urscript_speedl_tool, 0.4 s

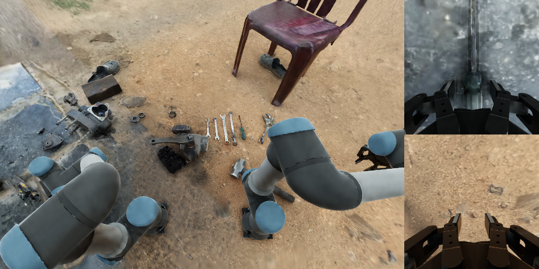R 738 810 320, 0 100 -1, 54 0 -84, 36. L -590 1000 267, 0 100 0, -69 0 72, 52. Camera 1072, 2 87 50, 100 -2 0

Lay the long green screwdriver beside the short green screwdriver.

speedl(in_tool([0.000, 0.000, 0.000, 0.00, 0.00, 0.00]), a=5) # right
rq_move(146) # right
speedl(in_tool([0.000, -0.002, 0.000, 0.01, 0.00, 0.00]), a=5) # left
rq_move(146) # left
